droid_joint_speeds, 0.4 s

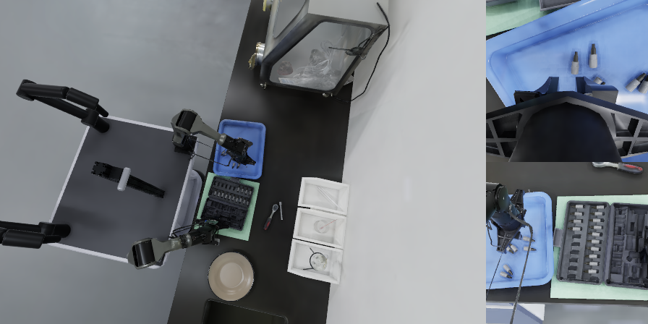R joints 29 103 -55 29 40 94, 267 -75 30, 3 35 -94, 100 5 5, 0. L joints -8 103 -64 -1 51 -84, 337 251 48, 9 -1 -100, -97 23 -9, 21. Camera 400 -88 1337, -4 25 -97, 98 20 1

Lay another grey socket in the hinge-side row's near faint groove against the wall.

[0.00, 0.00, 0.00, 0.00, 0.00, 0.00, 1.00, 0.00, 0.08, 0.00, 0.00, -0.01, -0.01, 0.75]
